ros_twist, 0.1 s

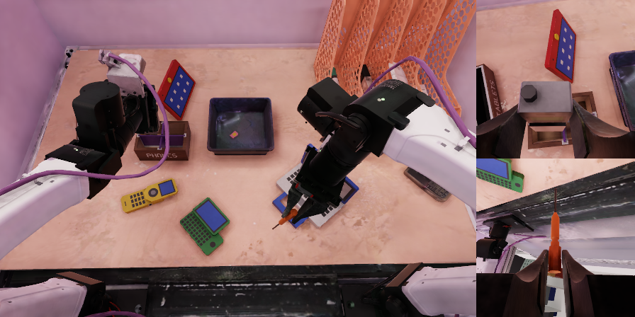R 147 -86 184, -16 32 -93, -53 -83 -19, 13. L 401 222 174, 93 -7 -35, -10 -99 -7, 46. Camera -24 18 701, 48 -1 -88, -1 -100 0

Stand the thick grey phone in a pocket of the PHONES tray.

right_twist: {linear: {x: 0.000, y: 0.000, z: 0.000}, angular: {x: 0.00, y: 0.00, z: 0.00}}
right_gripper: {position: 0.000}
left_twist: {linear: {x: -0.023, y: -0.002, z: -0.125}, angular: {x: -0.02, y: -0.05, z: -0.02}}
left_gripper: {position: 0.000}
